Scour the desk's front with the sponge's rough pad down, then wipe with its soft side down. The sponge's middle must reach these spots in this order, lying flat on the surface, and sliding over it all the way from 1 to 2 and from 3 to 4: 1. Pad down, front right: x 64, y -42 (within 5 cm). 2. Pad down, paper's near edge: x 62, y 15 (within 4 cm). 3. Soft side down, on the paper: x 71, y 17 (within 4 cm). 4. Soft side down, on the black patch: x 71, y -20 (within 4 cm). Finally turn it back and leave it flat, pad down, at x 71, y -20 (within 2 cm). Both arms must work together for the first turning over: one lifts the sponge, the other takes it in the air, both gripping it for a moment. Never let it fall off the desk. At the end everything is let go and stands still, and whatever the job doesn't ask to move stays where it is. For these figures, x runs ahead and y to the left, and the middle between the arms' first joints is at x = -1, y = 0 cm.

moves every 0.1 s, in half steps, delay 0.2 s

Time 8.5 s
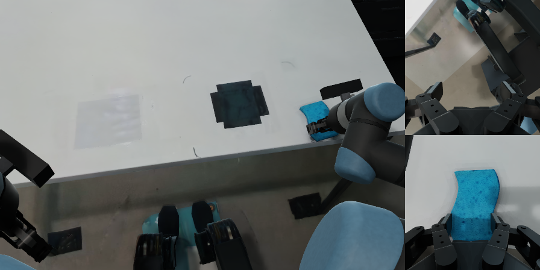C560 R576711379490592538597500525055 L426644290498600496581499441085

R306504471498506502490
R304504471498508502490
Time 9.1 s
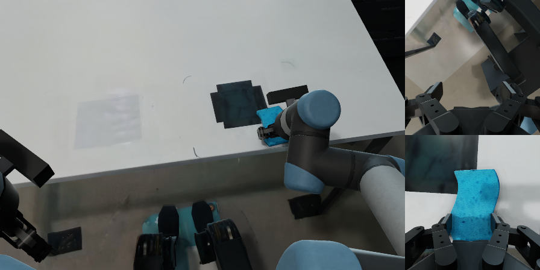C560 R546711376492592538598500521055 L426644290498600496581499441085

R302504469500506502490
R304502471500506502490
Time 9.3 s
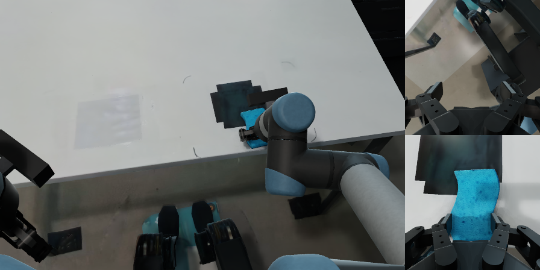C560 R532711374493592538598500518055 L426644290498600496581499441085

R304502473498508502490
R304502473498508500490
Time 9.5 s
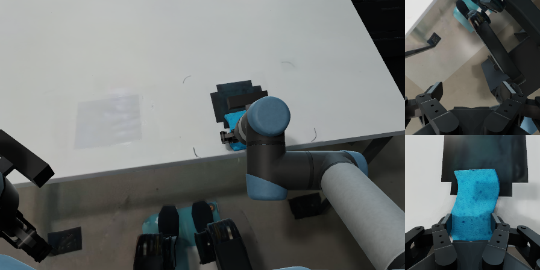C560 R520711372493592539599500517055 L426644290498600496581499441085

R302504473498508500490
R302504471498508500490
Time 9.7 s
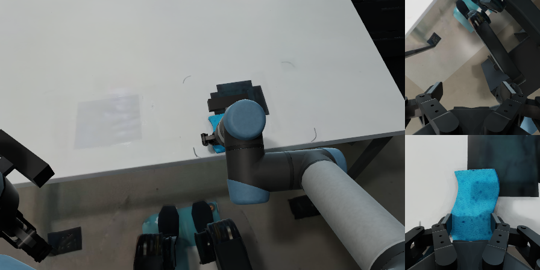C560 R509711371494592539599500515055 L426644290498600496581499441085

R302504471498506500490
R302504471498506500490
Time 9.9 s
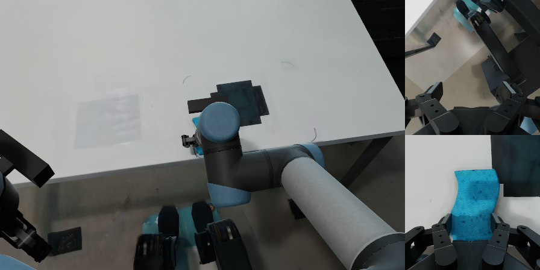C560 R498711370495592539599500513055 L426644290498600496581499441085

R302504471498506500490
R304504471498506500490
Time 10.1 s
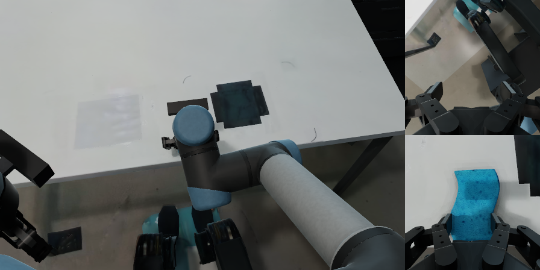C560 R486711369495592539599500512055 L426644290498600496581499441085

R304504469498506500490
R316504470 L492500499498496498500
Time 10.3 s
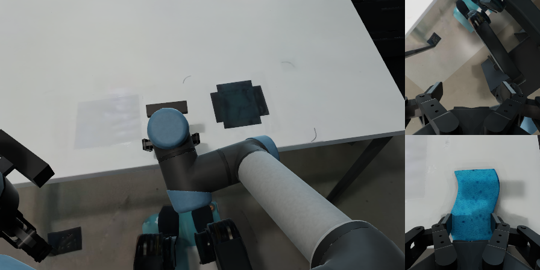C560 R475711367496592539599500510055 L426644290498600496581499441085

R328504471 L486500497496492496500
R360504476498502500490 L470498495491478489500
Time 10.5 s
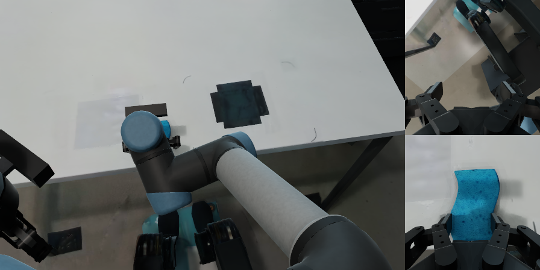C560 R464711366496592539600500509055 L426644290498600496581499441085

R389504481 L456498496487468485500
R425502485 L441500508480450474500
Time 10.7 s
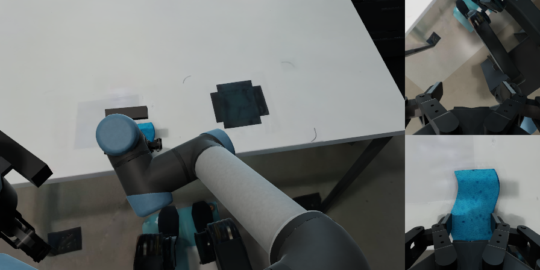C560 R453711365497592539600500508055 L425644289499600495581498442085

R453500489 L428502519475436467500
R473484491498502502490 L427510551470420461500
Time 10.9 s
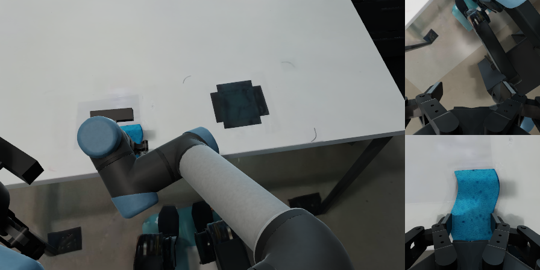C560 R446711364497592539600500507055 L423644289502600492585494447085

R484468494 L426518577464410456500
R490444501491506509490 L441530615462404452500
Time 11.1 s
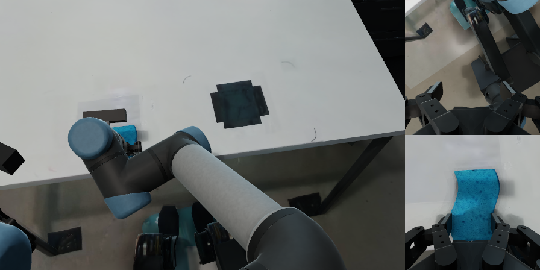C560 R443711363497592539600500507055 L419644290509599488590486458085

R493420507484512517490 L452538646461400450500
R498408522471522533490 L467548674461398450500
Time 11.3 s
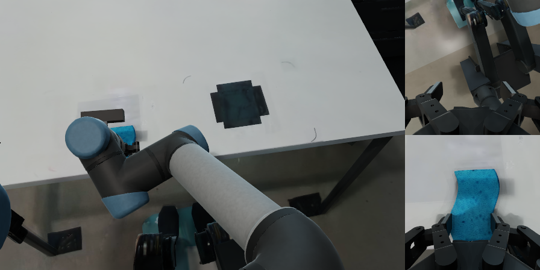C560 R443711363497592538600500507055 L416645292517597485593479471085

R501402536459532548490 L479554693459398450500
R505402553446542563490 L488558708459396450500
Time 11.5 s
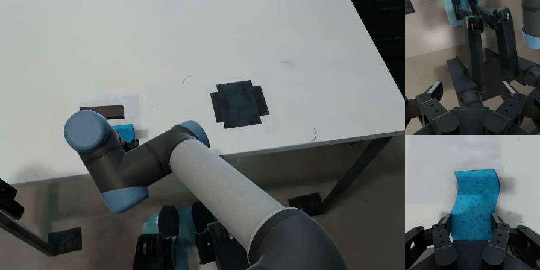C560 R442707363495593535600503505055 L412647301534592481594465498085

R508402567437550572490 L493562714459396450500
R511402577430556580490 L499562719459396450500
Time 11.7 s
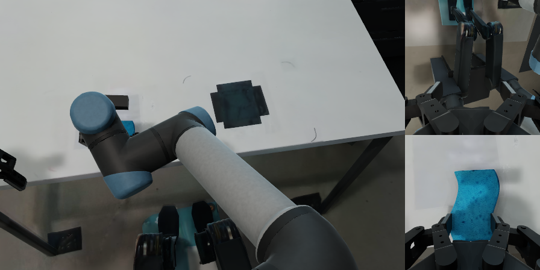C560 R442704364492595531600509501055 L411650309544588482590458515085

R512402586426558581490 L503564721459398448500
R513402590424560583490 L513562720459398448500
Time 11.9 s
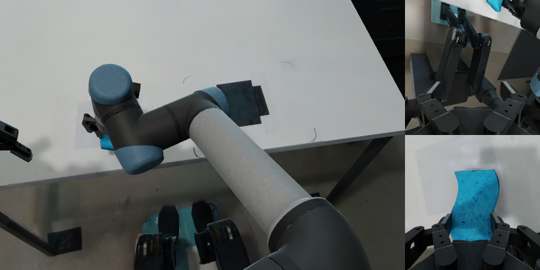C560 R443699367481596520597521490055 L411653322556581485579452538085

R515404592421560585490 L523562719459398448500
R515408590421560585490 L540560711461400450500
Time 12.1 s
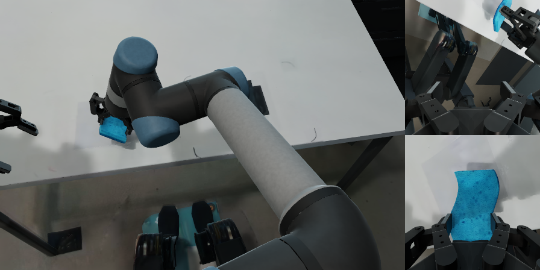C560 R443693373463593507588537470055 L411658338569572494559448562085

R514412586421560585490 L555558700461404450500
R513420576421558585490 L567552677464414454500
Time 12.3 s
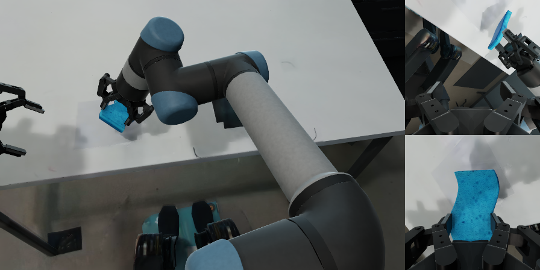C560 R444688378448585498576545453055 L412662351576564505538449577085

R512428567423558585490 L575548656468422459500
R509442553430552578490 L574538626473438465500
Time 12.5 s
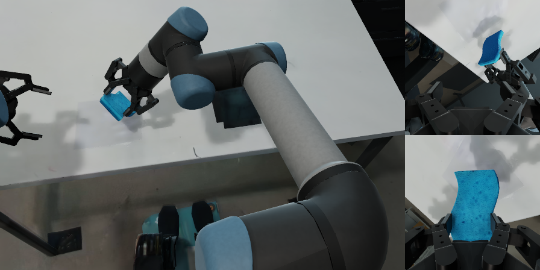C560 R445683383433574492561548437055 L415666364580558516517453586085

R506454541437548570490 L571532601479452472500
R505468527451536553490 L557524572486468481500
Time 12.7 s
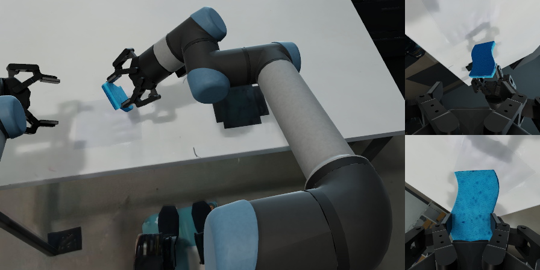C560 R445679388420559490544546423055 L419668374581552526498458591085

R503478514464526539490 L542518548491480487500
R501486506478516524490 L527514529495488491500
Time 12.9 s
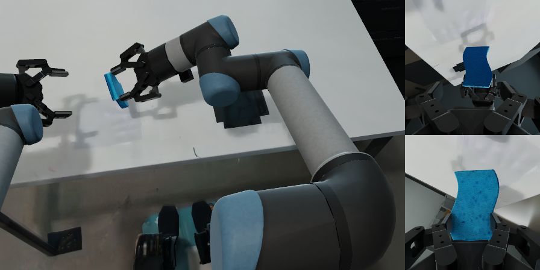C560 R446676391411545492528540413055 L423670380581549533486463592085

R502492502487508515490 L517510516496494496500
R500494500493504507490 L509508507
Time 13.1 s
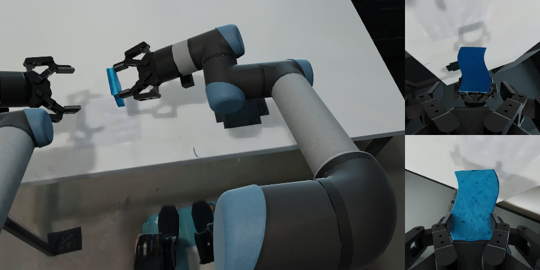C560 R446675392407537495519535408055 L426671384581547536480465591085

L506506505
L504506502
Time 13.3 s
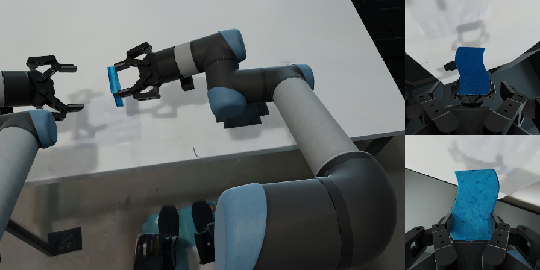C560 R446674392406533496516532407055 L427671385581546537478466591085

L502506502
L502504502
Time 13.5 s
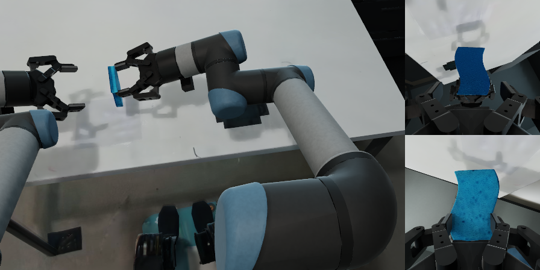C560 R446674392405532496515532406055 L427671385581546537478466591085

hold
hold
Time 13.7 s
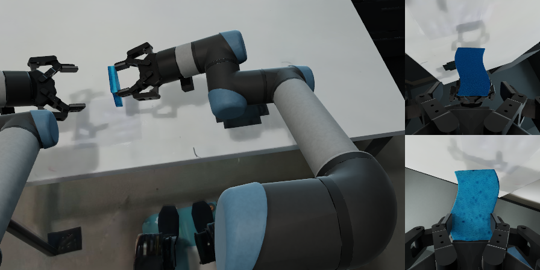C560 R446674392405532496515531406055 L427672385581546537477466591085

hold
hold
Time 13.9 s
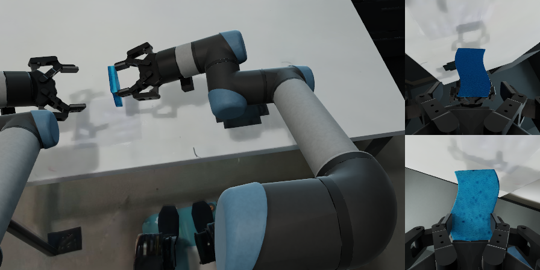C560 R446674392405532496515531406055 L427672385581546537477467592085

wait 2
L498500500
L498502502
L507520509500506498500
L518536518500510498500
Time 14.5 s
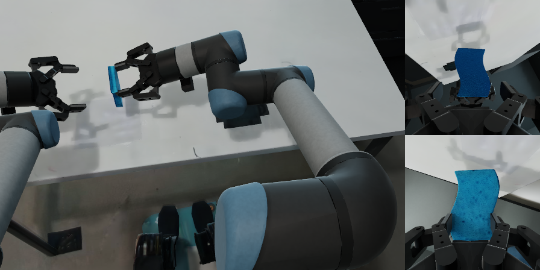C560 R446674392405532496515531406055 L427672385581546537478467592085

L539560530498514496500
L559580538498516496500
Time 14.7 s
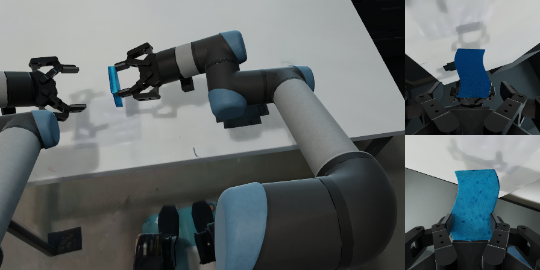C560 R446674392405532496515531406055 L428673385581546536478467592085

L572584541498514496500
L578582542498514496500
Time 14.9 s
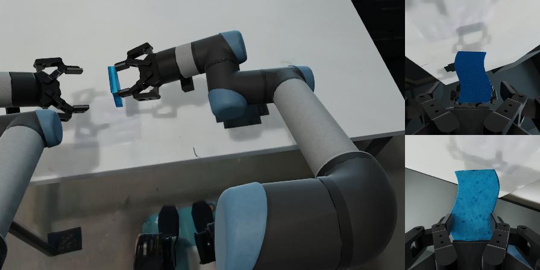C560 R446674392405532496515531406055 L429676387582546534480467592085

L569564533498510498491
L558548526498508498491
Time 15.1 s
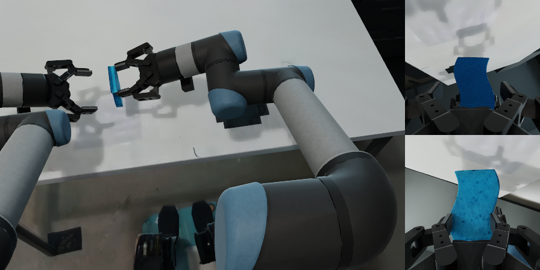C560 R446674392405532496515532406055 L433681389584545531483468593085

L541530516500504498491
L525516510
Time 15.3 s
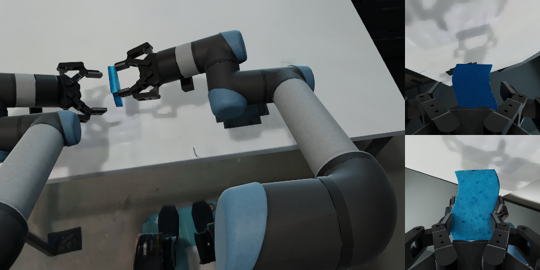C560 R446674392405532496515532406055 L438686392585545529485468594085

L516508506500502500487
L508502503500500500491
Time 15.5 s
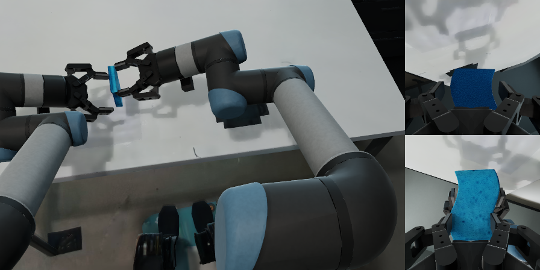C560 R446674392405532496515532406055 L441688393585545528486468594078

L504500500500500500486
L500500500500500500486
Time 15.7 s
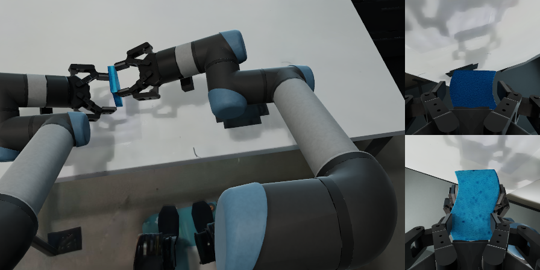C560 R446674392405532496515532406055 L442689393585544528486468594076

L500500500500500500485
L498500500500500500490
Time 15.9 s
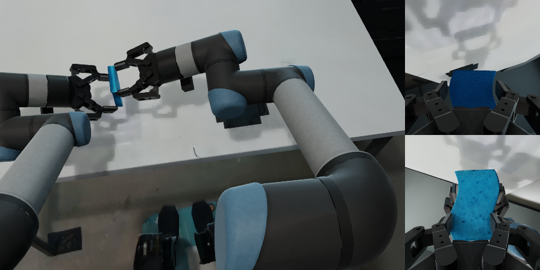C560 R446674392405532496515532406055 L442689393585544528486468594069

L498500500500500500492
L498500500500500500494
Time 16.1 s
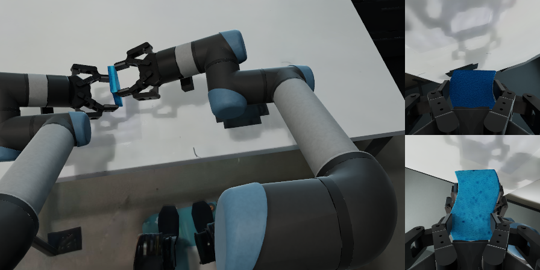C560 R446674392405532496515532406055 L442689393585544528486468594063

L498500500500500500460
L498500500500500500460
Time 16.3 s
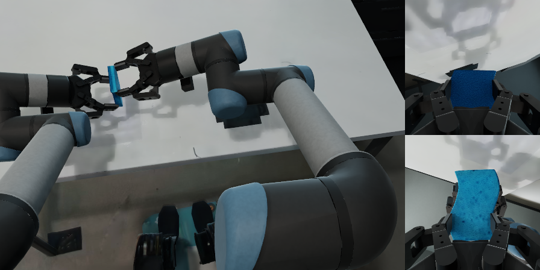C560 R446674392405532496515532406055 L442689393585544528486468594058

L498500500500500500460
L498500500500500500460
